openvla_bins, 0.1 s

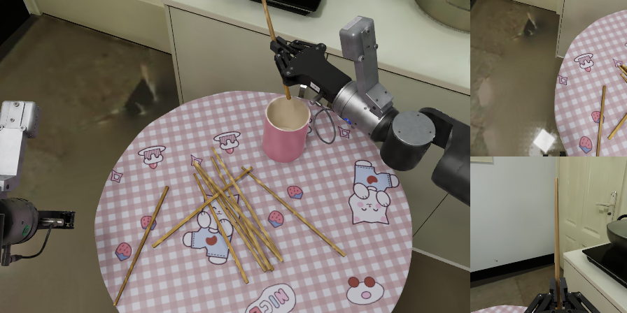R 71 -182 785, -69 -61 38, 72 -58 37, 5. L -277 98 754, 2 12 99, 100 3 -2, 15. Camera 823, 0 -53 -85

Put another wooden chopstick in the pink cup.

130 134 134 131 127 130 0 128 128 128 128 128 128 54
